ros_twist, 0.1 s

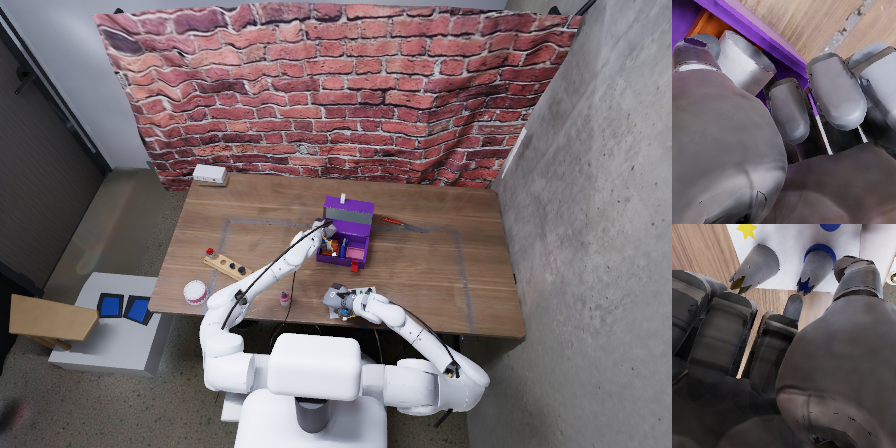R 365 -21 34, 20 -17 -97, -68 -74 -1, 37, tips -62 -141 234, -59 -188 235, -28 -144 134, -8 -148 132, 10 -153 129. L 640 45 52, 2 25 -97, 100 -10 0, 43, tips -70 141 220, -71 195 220, -32 146 135, -10 144 129, 6 152 117. Camera -191 -40 1440, 56 3 -83, 8 -100 2

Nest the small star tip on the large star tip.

right_twist: {linear: {x: 0.007, y: -0.008, z: -0.029}, angular: {x: 0.00, y: 0.00, z: 0.00}}
right_gripper: {position: 0.037}
right_thumb: {thumb_x: 0.000, thumb_y: 0.000, thumb_z: 0.000}
right_index: {index_x: 0.000, index_y: 0.000, index_z: 0.000}
right_middle: {middle_x: 0.000, middle_y: 0.000, middle_z: 0.000}
right_ring: {ring_x: 0.000, ring_y: 0.000, ring_z: 0.000}
right_little: {little_x: 0.000, little_y: 0.000, little_z: 0.000}
left_twist: {linear: {x: 0.002, y: -0.001, z: -0.032}, angular: {x: 0.00, y: 0.00, z: 0.00}}
left_gripper: {position: 0.000}
left_thumb: {thumb_x: 0.000, thumb_y: 0.000, thumb_z: 0.000}
left_index: {index_x: 0.000, index_y: 0.000, index_z: 0.000}
left_middle: {middle_x: 0.000, middle_y: 0.000, middle_z: 0.000}
left_ring: {ring_x: 0.000, ring_y: 0.000, ring_z: 0.000}
left_little: {little_x: 0.000, little_y: 0.000, little_z: 0.000}
